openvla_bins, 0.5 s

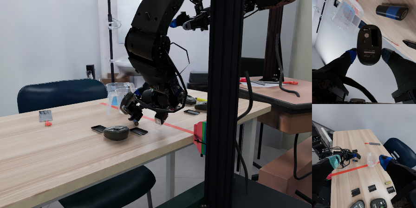R 75 -275 958, -88 38 -29, -41 -31 86, 91. L -86 -8 895, -65 6 76, -51 71 -49, 57. Camera 289, 0 -97 -24

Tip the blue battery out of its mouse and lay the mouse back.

128 128 128 128 128 128 255 128 129 127 119 129 139 47
